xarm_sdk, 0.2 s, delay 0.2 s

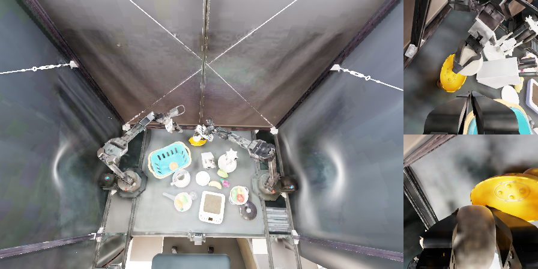R 316 35 100, 14 62 -77, -30 -72 -63, 24. L 311 132 205, -12 -79 -60, -82 -26 50, 0. Camera -206 19 1243, 43 -2 -90, 1 -100 3
right.set_servo_cartesian([316.3, 35.5, 100.0, -140.6, 5.1, -18.6])
right.set_gripper_position(316)
left.set_servo_cartesian([310.5, 132.0, 204.6, 140.1, -38.2, -45.1])
left.set_gripper_position(0)

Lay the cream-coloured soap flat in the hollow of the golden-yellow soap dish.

right.set_servo_cartesian([315.7, 35.3, 78.6, -140.7, 5.1, -18.6])
right.set_gripper_position(0)
left.set_servo_cartesian([309.9, 132.6, 213.9, 140.1, -39.3, -45.1])
